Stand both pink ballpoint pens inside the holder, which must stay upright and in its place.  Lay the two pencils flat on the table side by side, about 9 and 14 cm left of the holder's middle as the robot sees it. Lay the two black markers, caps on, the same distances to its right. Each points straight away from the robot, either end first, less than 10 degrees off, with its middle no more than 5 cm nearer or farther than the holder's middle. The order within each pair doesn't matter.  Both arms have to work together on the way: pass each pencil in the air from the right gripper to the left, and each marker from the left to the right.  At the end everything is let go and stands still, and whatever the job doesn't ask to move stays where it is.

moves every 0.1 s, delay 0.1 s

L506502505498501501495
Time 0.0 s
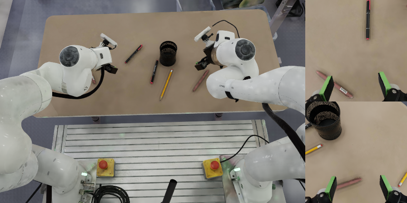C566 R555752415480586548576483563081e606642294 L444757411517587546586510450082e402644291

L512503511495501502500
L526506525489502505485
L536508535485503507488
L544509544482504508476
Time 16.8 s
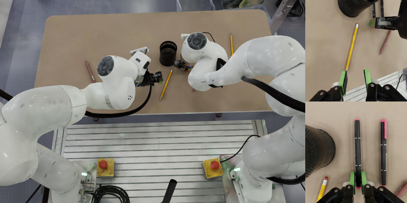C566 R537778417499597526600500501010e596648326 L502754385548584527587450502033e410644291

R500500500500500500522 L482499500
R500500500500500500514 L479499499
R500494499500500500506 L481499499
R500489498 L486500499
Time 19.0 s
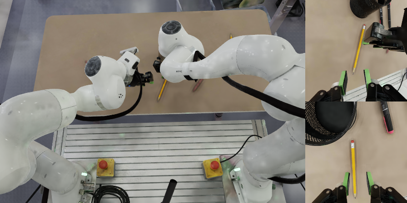C566 R514771399500600499594500466032e591649327 L492753384548584527587450502033e406644286

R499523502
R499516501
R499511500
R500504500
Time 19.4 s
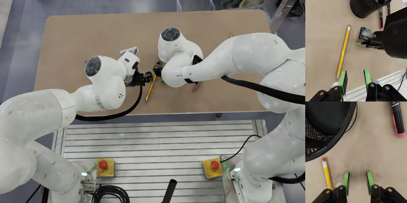C566 R514779399500600499594500466032e590652332 L492753384548584527587450502033e406644286

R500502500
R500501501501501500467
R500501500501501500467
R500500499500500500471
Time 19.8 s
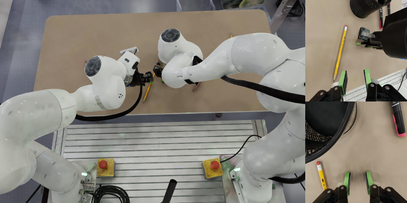C566 R514779399500600500594500465025e590652332 L492753384548584527587450502033e406644286

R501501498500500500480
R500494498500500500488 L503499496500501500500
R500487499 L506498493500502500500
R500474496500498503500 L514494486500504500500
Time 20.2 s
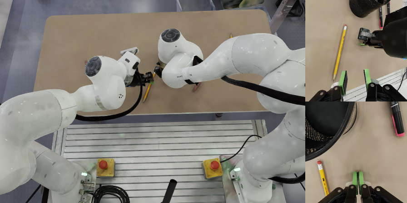C566 R514778399500600501594500465000e590651330 L493753384548584527587450501033e406644285

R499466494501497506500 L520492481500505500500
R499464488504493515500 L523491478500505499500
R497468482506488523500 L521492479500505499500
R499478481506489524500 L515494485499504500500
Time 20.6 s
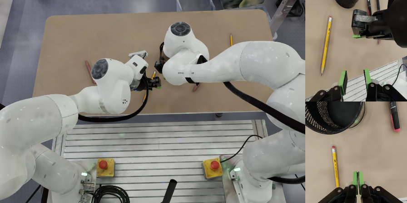C566 R513764397485599503595516473000e592646317 L501750376550583523586450495033e405644283

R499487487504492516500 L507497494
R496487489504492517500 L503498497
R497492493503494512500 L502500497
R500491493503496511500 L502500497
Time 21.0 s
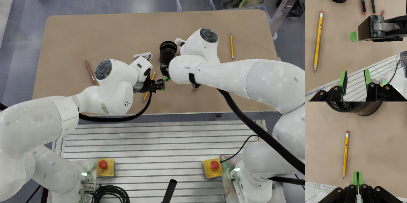C566 R512758391460591505590541486000e593643302 L505749373550584521586450493033e405644282

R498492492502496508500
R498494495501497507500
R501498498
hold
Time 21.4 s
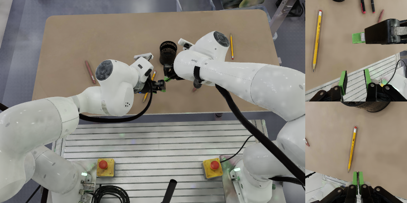C566 R512755390450587505586550491000e594643297 L505749373550584521586450493033e405644282

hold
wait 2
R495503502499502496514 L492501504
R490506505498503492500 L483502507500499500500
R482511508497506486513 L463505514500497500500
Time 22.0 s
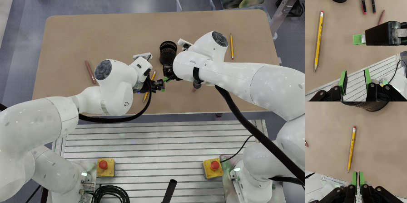C566 R510756389453588505588547490007e594643299 L503749374550584522586450493033e404644282

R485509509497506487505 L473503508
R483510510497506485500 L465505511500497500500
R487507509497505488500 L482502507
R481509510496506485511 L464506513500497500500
